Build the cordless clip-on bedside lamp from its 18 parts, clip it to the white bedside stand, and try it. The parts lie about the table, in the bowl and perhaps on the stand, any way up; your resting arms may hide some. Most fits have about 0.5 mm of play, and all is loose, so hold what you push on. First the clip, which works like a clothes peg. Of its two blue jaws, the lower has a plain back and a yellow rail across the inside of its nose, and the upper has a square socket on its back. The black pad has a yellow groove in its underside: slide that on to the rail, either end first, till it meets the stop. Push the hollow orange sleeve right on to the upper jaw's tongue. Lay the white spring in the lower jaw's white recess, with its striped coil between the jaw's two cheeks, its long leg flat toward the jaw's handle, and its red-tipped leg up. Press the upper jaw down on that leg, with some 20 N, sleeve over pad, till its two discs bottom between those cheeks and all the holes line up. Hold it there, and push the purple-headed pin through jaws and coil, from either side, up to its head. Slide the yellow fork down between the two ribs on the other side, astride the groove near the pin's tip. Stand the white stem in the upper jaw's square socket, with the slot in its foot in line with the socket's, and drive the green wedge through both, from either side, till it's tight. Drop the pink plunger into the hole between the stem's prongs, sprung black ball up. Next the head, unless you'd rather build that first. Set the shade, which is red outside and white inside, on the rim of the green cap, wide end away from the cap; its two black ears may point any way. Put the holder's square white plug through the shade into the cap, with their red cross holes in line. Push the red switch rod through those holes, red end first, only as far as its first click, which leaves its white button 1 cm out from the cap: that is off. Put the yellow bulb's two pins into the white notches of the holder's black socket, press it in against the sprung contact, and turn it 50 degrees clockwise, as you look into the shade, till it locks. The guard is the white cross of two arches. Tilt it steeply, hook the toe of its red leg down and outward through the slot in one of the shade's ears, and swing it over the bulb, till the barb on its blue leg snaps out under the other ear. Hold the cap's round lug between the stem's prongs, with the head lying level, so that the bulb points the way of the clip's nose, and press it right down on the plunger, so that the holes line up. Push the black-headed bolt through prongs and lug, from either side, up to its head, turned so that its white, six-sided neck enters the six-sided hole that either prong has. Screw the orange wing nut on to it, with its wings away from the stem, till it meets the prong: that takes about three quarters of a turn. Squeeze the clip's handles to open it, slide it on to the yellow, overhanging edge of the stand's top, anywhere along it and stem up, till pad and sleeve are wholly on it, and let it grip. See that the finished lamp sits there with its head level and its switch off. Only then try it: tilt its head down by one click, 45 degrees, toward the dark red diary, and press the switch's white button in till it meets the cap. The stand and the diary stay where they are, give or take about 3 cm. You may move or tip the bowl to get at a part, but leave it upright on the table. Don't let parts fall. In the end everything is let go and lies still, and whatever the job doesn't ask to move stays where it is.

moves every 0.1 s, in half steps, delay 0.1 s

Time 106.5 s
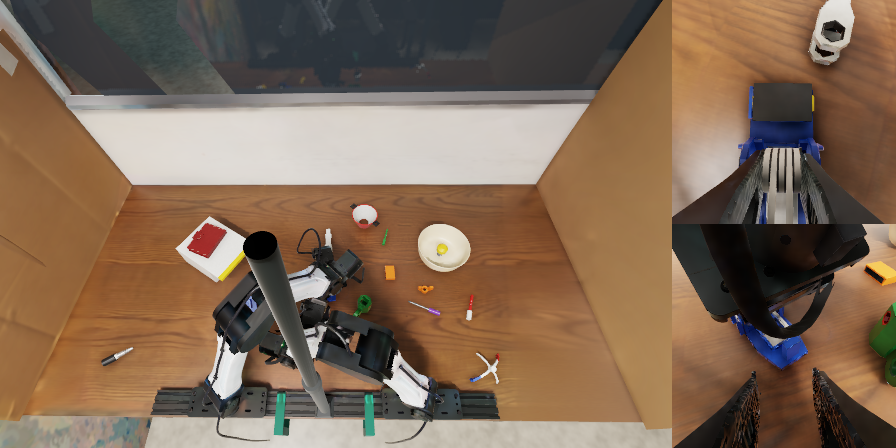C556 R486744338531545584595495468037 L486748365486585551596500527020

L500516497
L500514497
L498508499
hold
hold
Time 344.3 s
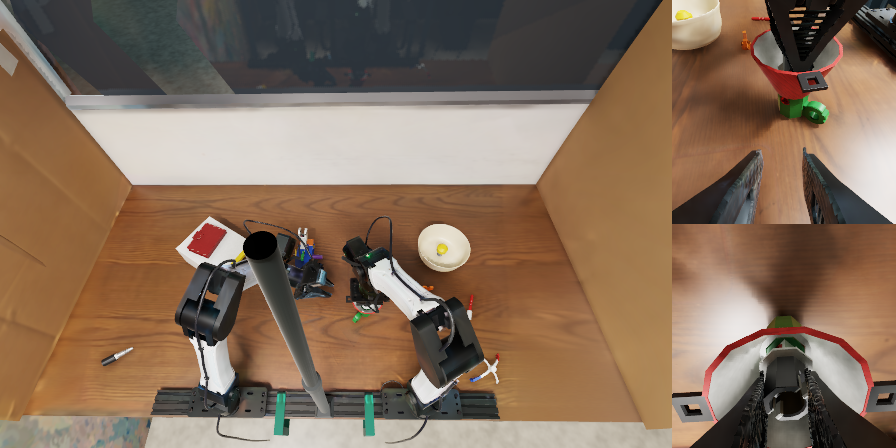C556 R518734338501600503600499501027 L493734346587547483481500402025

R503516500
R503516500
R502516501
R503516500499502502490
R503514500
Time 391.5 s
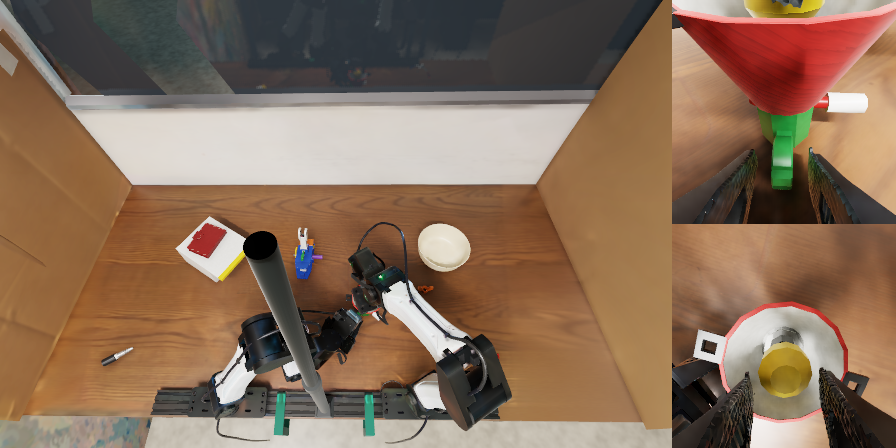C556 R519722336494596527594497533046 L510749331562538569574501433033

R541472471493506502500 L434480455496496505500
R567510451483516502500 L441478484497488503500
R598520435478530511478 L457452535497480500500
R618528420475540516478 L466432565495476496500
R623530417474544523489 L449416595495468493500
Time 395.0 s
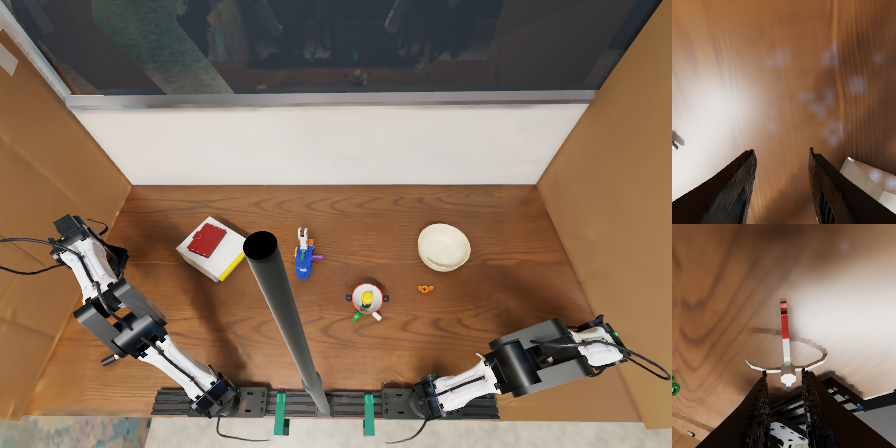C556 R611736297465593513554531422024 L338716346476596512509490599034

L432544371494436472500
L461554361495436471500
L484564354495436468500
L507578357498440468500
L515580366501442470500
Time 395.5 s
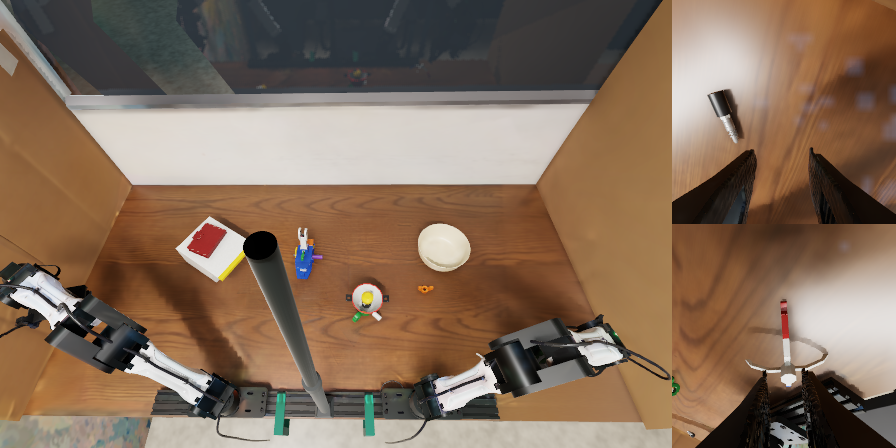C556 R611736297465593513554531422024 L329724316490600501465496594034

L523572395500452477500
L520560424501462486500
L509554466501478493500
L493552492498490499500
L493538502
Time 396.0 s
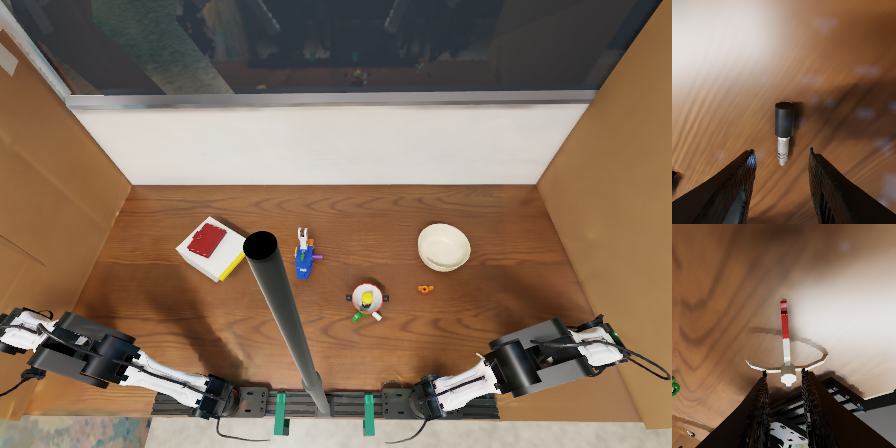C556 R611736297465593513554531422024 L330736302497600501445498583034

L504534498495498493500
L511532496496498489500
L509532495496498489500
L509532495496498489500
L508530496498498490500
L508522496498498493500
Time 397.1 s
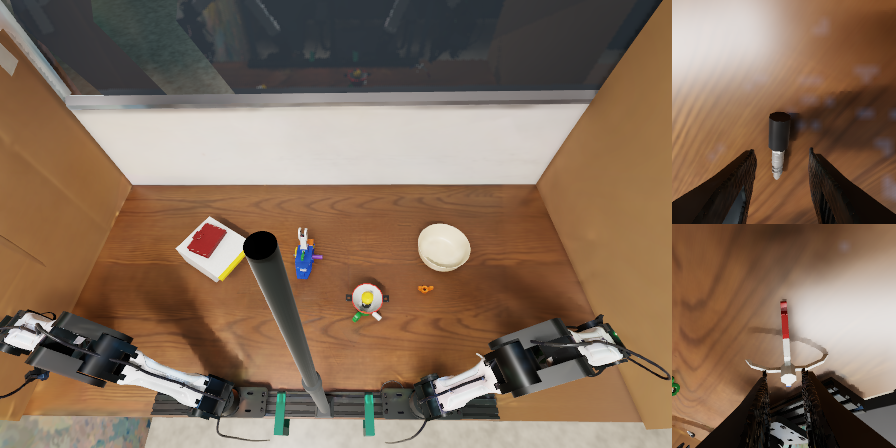C556 R611736297465593513554531422024 L330740302500600500444500583034

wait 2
R492524501499500502500 L504520501500504500500
R486544502499500504500 L506534502501508498500
R482544501498500506500 L506536502501508498500
R483536502 L505534504503510500500
R489528504 L503530505503510503500
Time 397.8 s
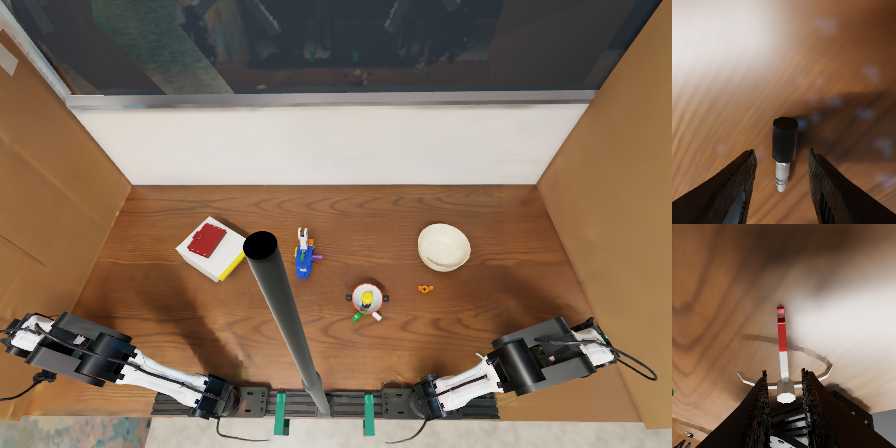C556 R609743297463592512554532422024 L332746301501600500445501583034

R492524504 L503528505503510500500
R490520502 L505524504503508500500
R493514502501502498500 L501520506502508501500
R495512503 L499516504502506501500
R495508506 L498514506
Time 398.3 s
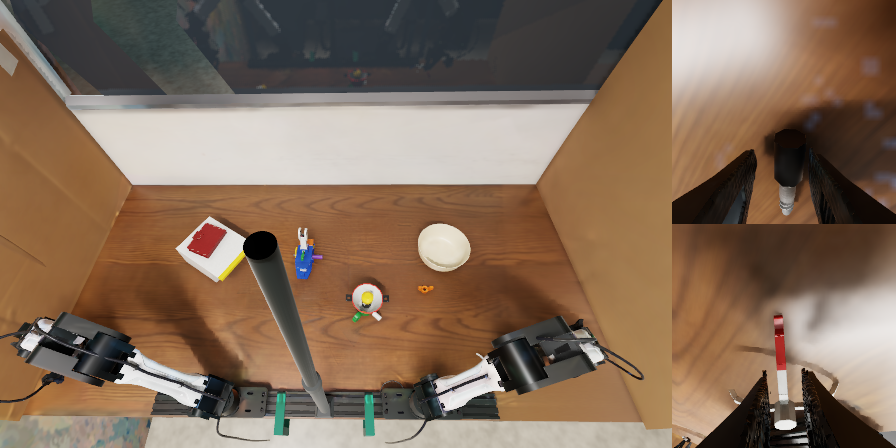C556 R607748297464592512554531422024 L333751301501600500447501585034

R497506507 L498516506500504503500
R497506507 L499516507
R498504506503502500500 L499512507
R499502504 L498506509
R499500504 L498504509
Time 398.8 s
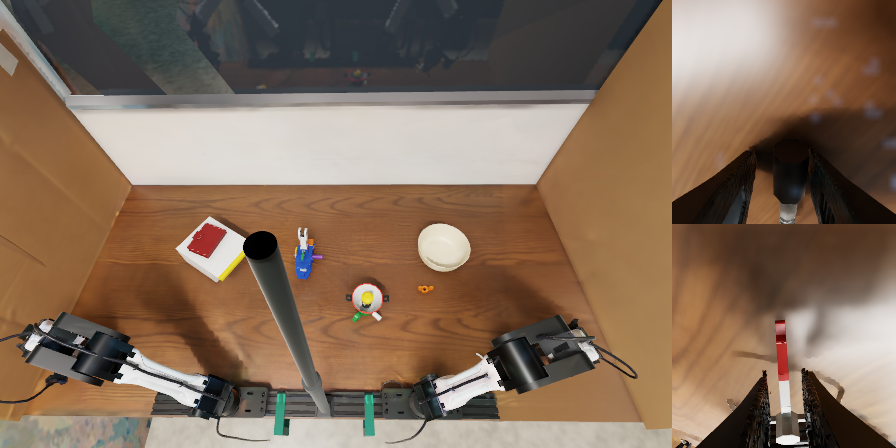C556 R606749298464593512555531422024 L333754301501600500447501585034

R500498503 L498504509
R500498503 L498504509
R502498504 L498504509
L499504507
L499504507
L498504506
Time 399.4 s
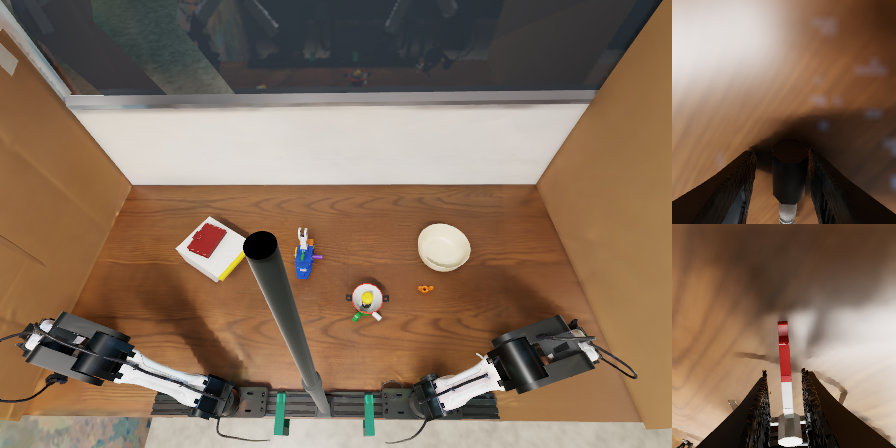C556 R606749299464592513554532422024 L333754301500600499447501585034

L498504506
L498504506
R502500501501500498476 L498504506500504500466
R502500501501500498476 L499504507500504500466
R500498500500500500494 L499504507500504500480
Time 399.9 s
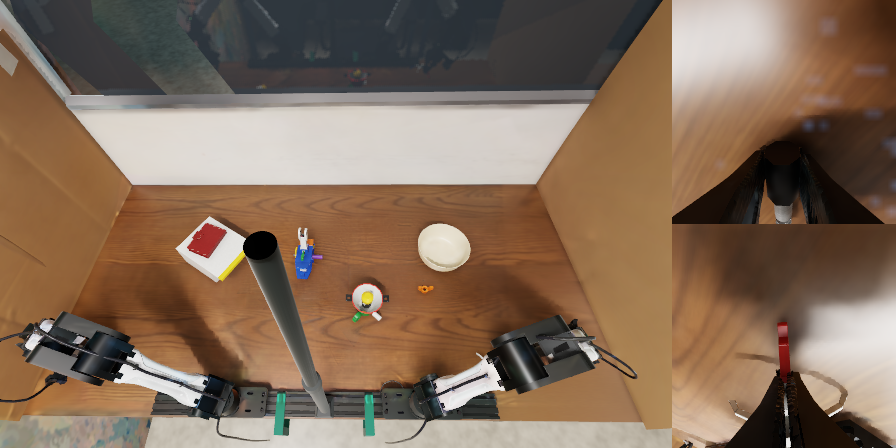C556 R606749299464592513554532422006 L333754301500600498447502585020

R500500500500500500495 L499504507500504500480
R500500500500500500495 L499504507503502500480
R500500500500500500495 L499504507
L499504507
L499504507
L501504506
L501504506
L501504506
L501504506
L501504506
L501504506
R516456505502500494495 L484452507502502507490
R531414509504500485495 L470402509503502512490
R536400516505500484495 L491400508502502510490
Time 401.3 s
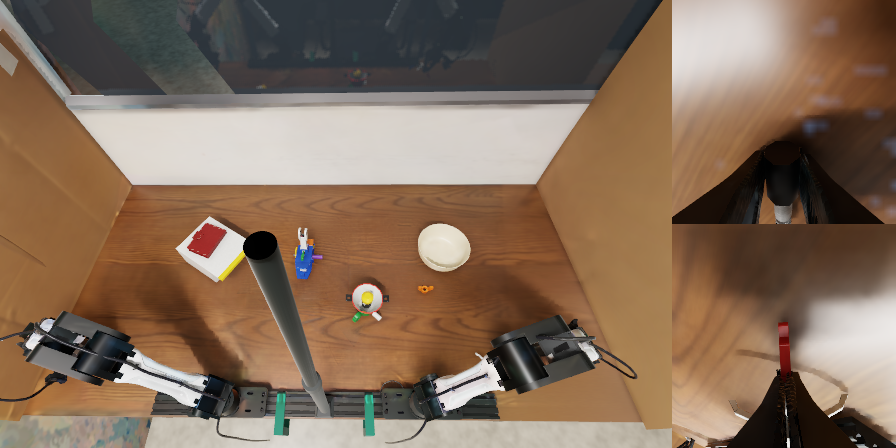C556 R605746298461591512553533422006 L333752301502600497448503585020

R537404522508500481495 L511414506504502508490
R501426540507504495495 L544436515503506505490
R477440561508508506495 L566454527505510507490
R449438590510512516495 L598466540503514505490
R432434607511518522495 L616470550505516507490
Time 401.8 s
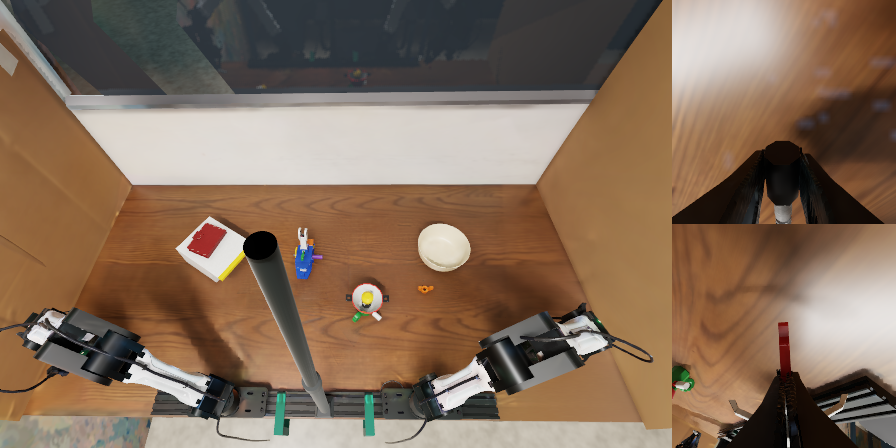C556 R601734306458590514551536422006 L344746305503600497455503589020

R414430613507522529495 L627470553505516507490
R406428614505526535495 L628470554507514508490
R392432603499528540495 L627474553507514508490
R382434593492530545495 L627476553508512506490
R371442578480530551495 L627480553506510505490
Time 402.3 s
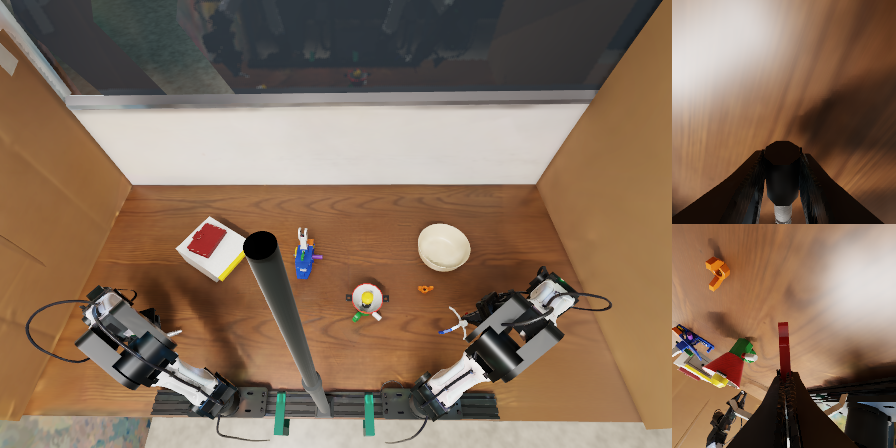C556 R578724325437576516533545417005 L374745317502600498472503596020

R362450563469530557495 L627482553507508503490
R357450554462528557495 L628482554507508503490
R354448544455526559495 L628482554509506502490
R355450537446524557495 L626476570512506502490
R354454532439524556495 L624472585514504501490
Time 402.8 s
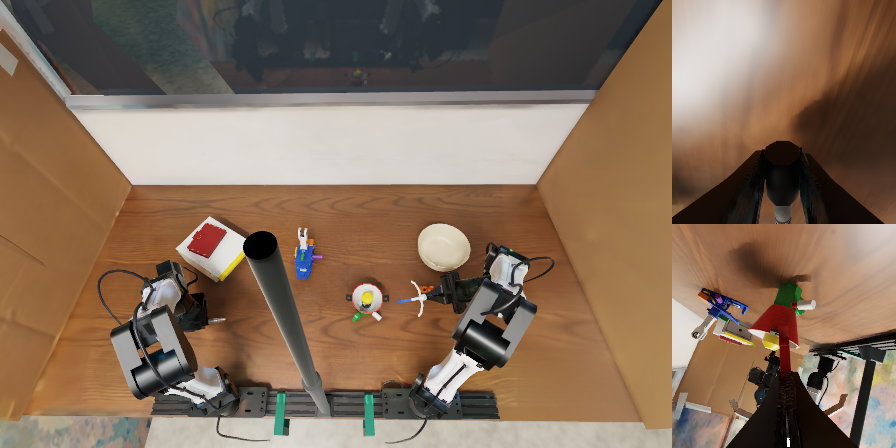C556 R548715335416554507512531406005 L403745329501600498491502600020

R373468521440522549495 L629472583514504501490
R392476513442520543495 L633474581513502500490
R437484511459516529495 L633478571510502498490
R471490510475514518495 L634480566508502496490
R491494508488510508495 L606482557508498496490
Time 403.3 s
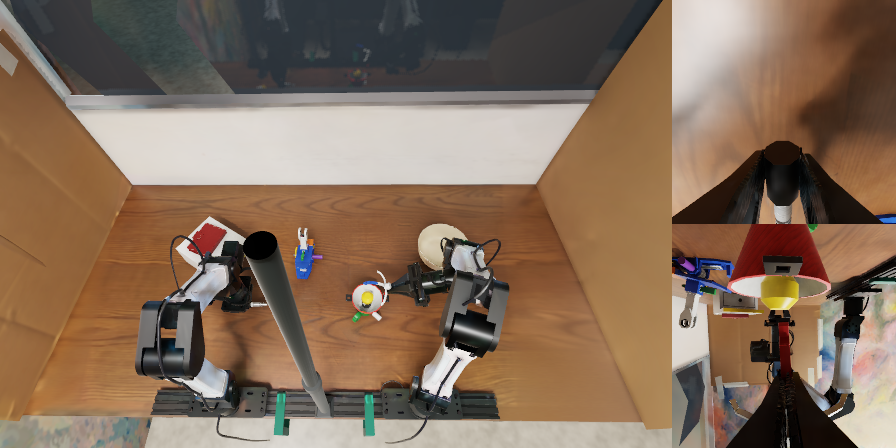C556 R529711337406535500502504400005 L433744341501600500506500600020

R497496503493506505495 L582484548508496499490
R499498502495504503495 L542510518503492503490
L518534497499492507490
L499526492498492506490
L490512487497494507490
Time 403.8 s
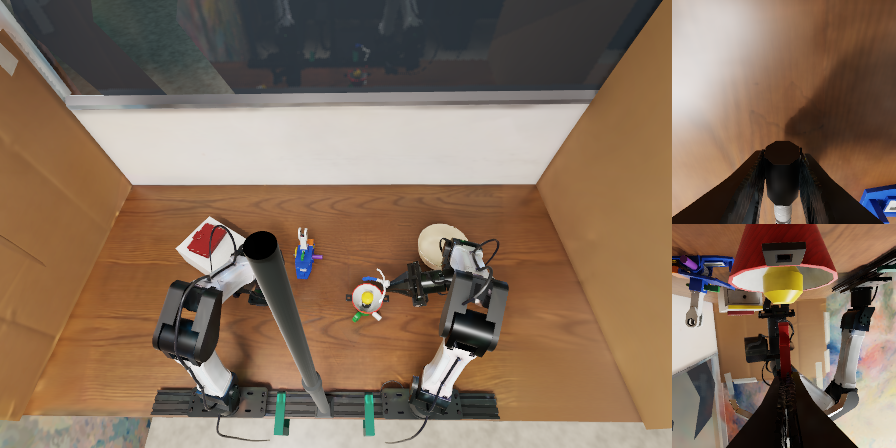C556 R528711338406533502499501400005 L444750344502600499507501600020

L490492500502494504490
L492490504505496504490
L492490504505496504490
L492488504503496503490
L493488505
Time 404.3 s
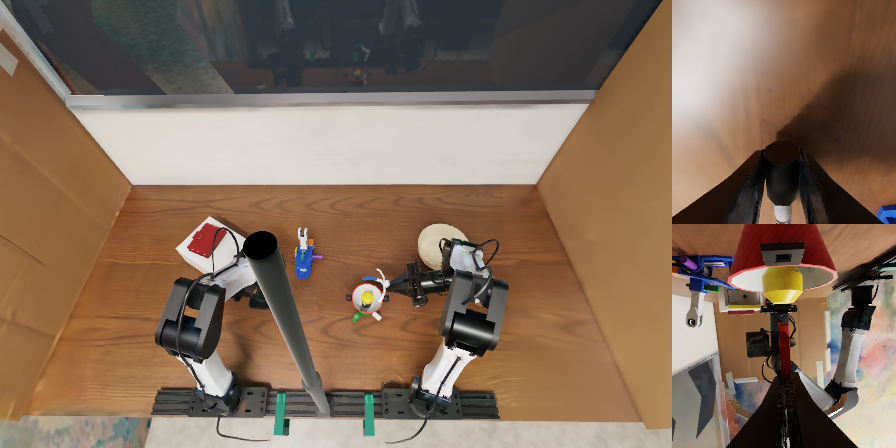C556 R528711338405533501499501400005 L444750343500600498506502600020

L496488505
L498488506
L498488506
L498490506
L499494504
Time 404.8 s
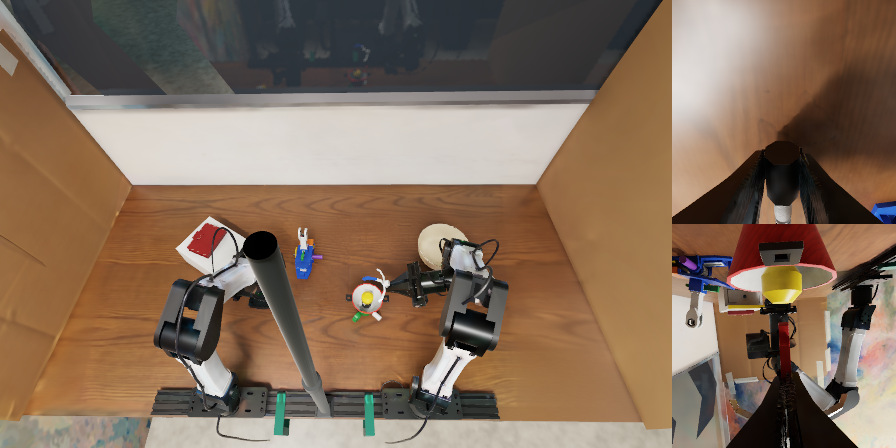C556 R528711338405533501499500400005 L443749344500600500505500600020

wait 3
L502498504
L502498504
L499506504
L496512502
L494518501
L494518498
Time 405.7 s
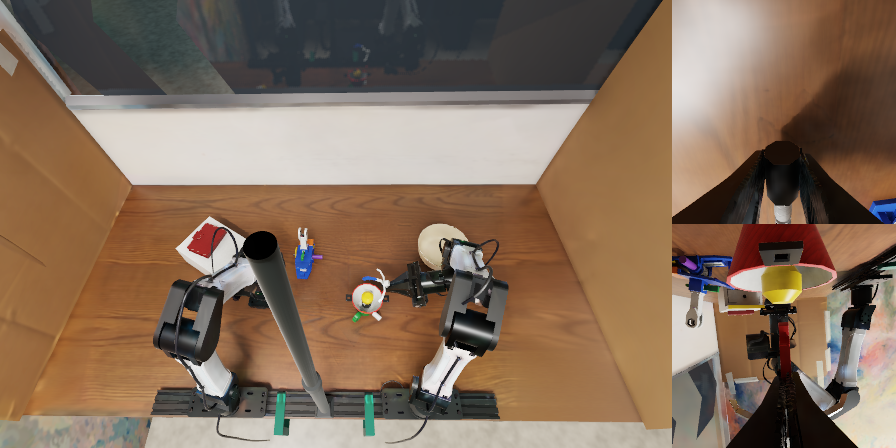C556 R528711338405533501499500400005 L444749344500600501505499600020

L494524495
L493530492496500499490
L492536488
L491536482493502499490
L492532478490502500490
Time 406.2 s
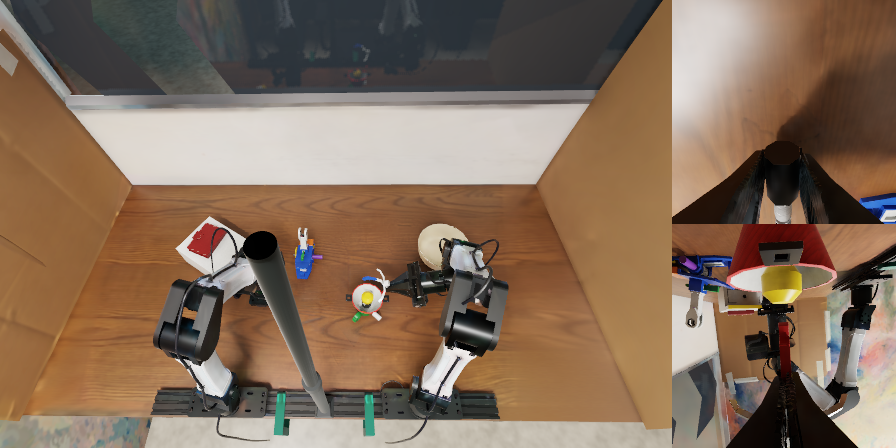C556 R528711338405533501499500400005 L444750346501600504505496600020

L493528479490502500490
L494526482490502500490
L495526481490502500490
L494526482490502500490
L497520485493502499490
L498512490
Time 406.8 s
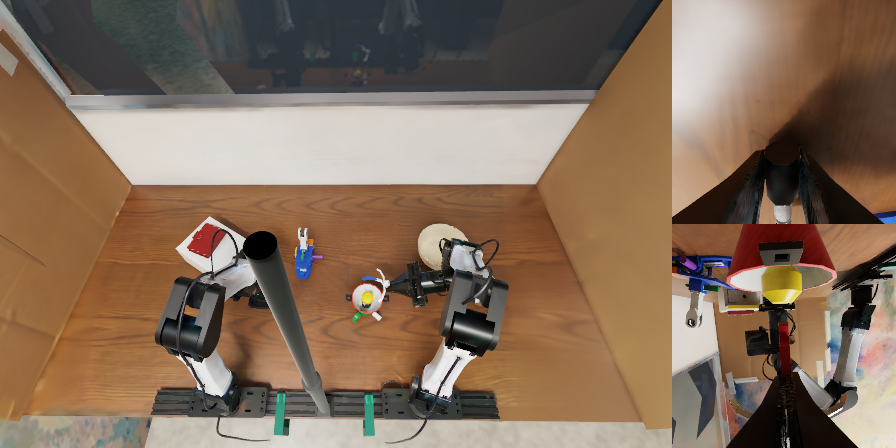C556 R528711338405533501499500400005 L442753344500600500505500600020

L501506496
hold
hold
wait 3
L500500500500500500523
L500500500500500500523
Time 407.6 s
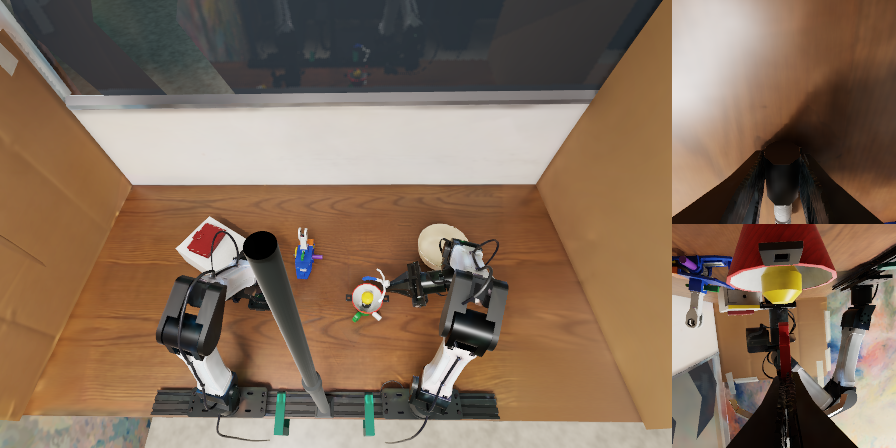C556 R528711338405533501499500400005 L442754344501600500506500600023

L500500500500500500518
hold
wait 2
L502452517507500498500
L505404535514500496500
L516404525520512498494
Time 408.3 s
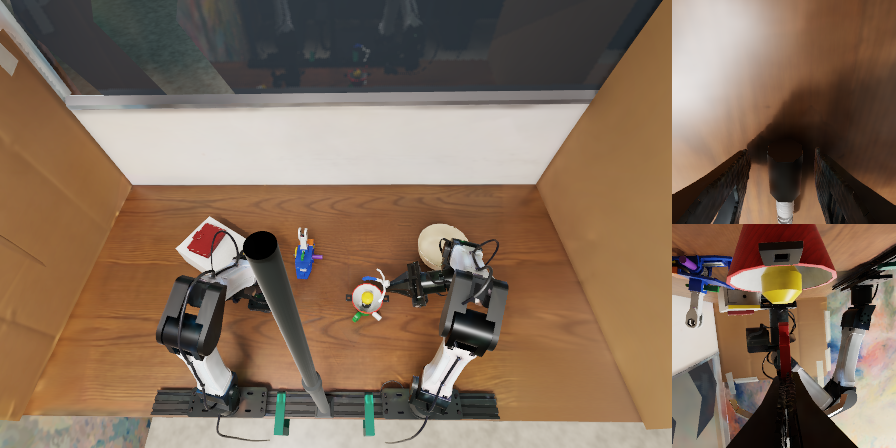C556 R528711338405533501499500400005 L442752343500600498505502600041

L524426514525524497494
L535454495532546502500
L546468488540566504500
L553464494553584504500
L552458496559594506500
